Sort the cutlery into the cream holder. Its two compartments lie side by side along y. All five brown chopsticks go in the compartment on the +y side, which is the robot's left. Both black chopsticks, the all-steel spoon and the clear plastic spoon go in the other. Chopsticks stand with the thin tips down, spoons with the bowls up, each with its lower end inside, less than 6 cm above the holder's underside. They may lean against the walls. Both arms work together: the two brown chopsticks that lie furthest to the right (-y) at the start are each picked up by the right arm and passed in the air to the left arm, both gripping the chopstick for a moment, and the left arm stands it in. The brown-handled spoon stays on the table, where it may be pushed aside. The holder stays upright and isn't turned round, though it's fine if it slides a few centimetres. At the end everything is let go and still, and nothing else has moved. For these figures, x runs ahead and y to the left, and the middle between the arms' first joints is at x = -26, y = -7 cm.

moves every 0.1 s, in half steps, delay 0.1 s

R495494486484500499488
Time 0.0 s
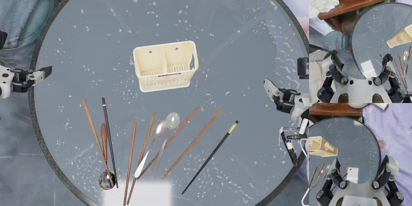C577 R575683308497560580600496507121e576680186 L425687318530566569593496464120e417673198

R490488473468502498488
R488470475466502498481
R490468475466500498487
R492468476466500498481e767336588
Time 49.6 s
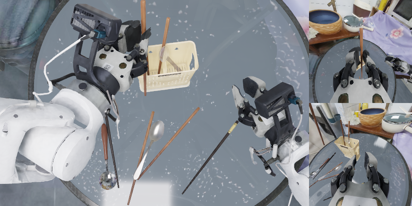C577 R547684305451532581586500551025e627626209 L493650320554528579584479450006e399582258

R537494481485508487500 L511492515520508497494
R522492492493504492500 L505500508510504497494
R516494493496502494500 L500506506506504500494
R521498490493504492500 L503504508510504499494
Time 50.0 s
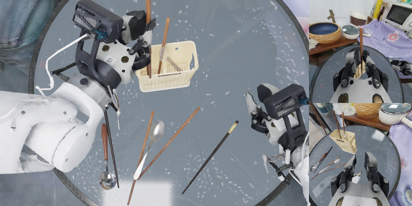C577 R553684302457543580588498548025e630622202 L495649323558518579581484444006e401585260

R522496492493504492500 L501504508510504497494
R516496495496504494500 L502506504508504497494
R514496497496504496500 L500506504506502500494
R514498495496502496500 L500506504506504500494
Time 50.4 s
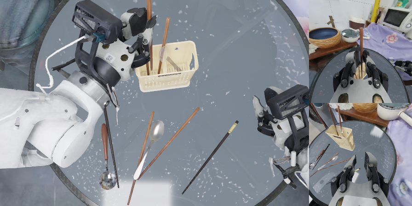C577 R557684300461548579589497546025e630620199 L495649324560512579580486441006e402587261

R514496495496502494500 L500504504506504500494e496516502
R512498495496502494500 L500506504506502500494
R508496499 L500502504
R504496500
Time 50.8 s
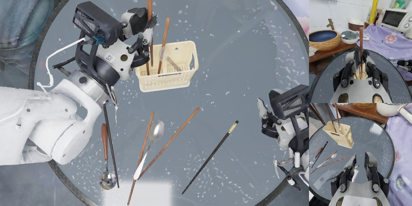C577 R559684299463551578589495545025e631619198 L495649325562509578579488440006e402588261

hold
hold
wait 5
L500526500502500500494
L500550500
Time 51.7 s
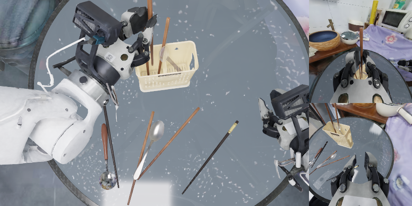C577 R559684299463551578589495545025e631619197 L495650325562508578578488439006e403591262

L498570498500500498494
L498576498
L496570498e507558510
L498570498e504560506
